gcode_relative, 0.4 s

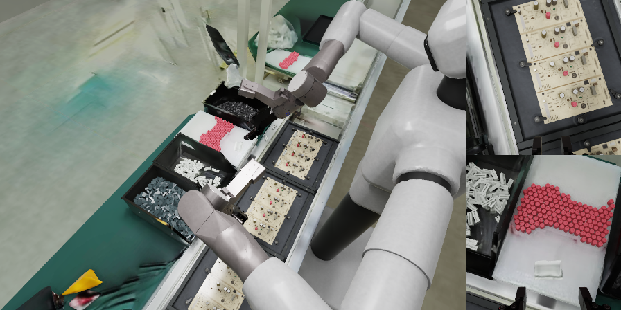R 434 35 166, 55 16 -82, 31 -95 3, 55. L 323 292 115, -11 -44 -89, -97 24 0, 20. Camera 180 570 829, 30 -51 -81, -86 -51 0

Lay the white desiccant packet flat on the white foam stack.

M2
